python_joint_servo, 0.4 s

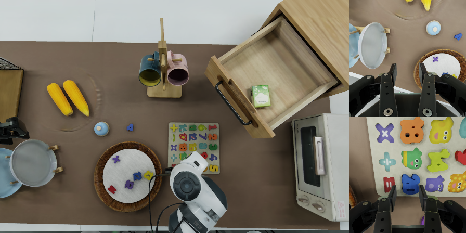R joints 13 6 27 -133 -2 138 44, 378 -46 31, -1 0 -100, 1 -100 0, 41. L joints 0 -4 -2 -93 1 82 -20, 497 408 352, -10 1 -99, 35 -94 -4, 40. Camera 481 -15 859, 15 0 -99, 1 -100 0
right.servo_j([0.235, 0.111, 0.479, -2.325, -0.038, 2.403, 0.761])
right.gripper.move(0.041)
left.servo_j([-0.005, -0.068, -0.028, -1.619, 0.023, 1.433, -0.343])
left.gripper.move(0.040)

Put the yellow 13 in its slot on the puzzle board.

right.servo_j([0.292, 0.214, 0.516, -2.069, 0.150, 2.226, 1.131])
right.gripper.move(0.042)
